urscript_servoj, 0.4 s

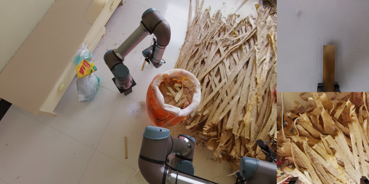R joints 45 -126 110 -95 -71 -42, 377 -457 727, 49 -2 -87, -1 100 -3, 87. L joints 91 -30 122 -182 -90 -54, 450 530 17, 0 0 -100, -83 56 0, 17. Camera -113 -28 1490, 14 22 -97, 85 -53 0
servoj([0.7785, -2.2022, 1.9114, -1.6658, -1.2378, -0.7320]) # right
rq_move(1) # right
servoj([1.5813, -0.5169, 2.1272, -3.1743, -1.5744, -0.9470]) # left
rq_move(207) # left

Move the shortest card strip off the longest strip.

servoj([1.5811, -0.5090, 2.1235, -3.1784, -1.5744, -0.9470]) # left
rq_move(122) # left
